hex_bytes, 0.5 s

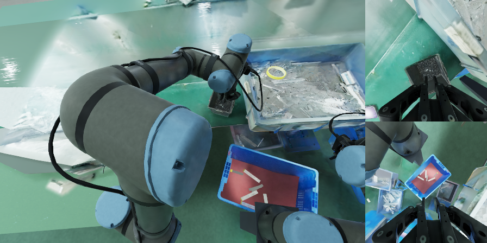R 482 607 138, -1 100 -1, -44 0 90, 29. L 148 690 463, 0 100 0, 73 0 -68, 18. Camera 775, -6 89 45, 100 7 0

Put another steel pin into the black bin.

800800800800800800AD13EC3FB7BD7F87F895ACCE
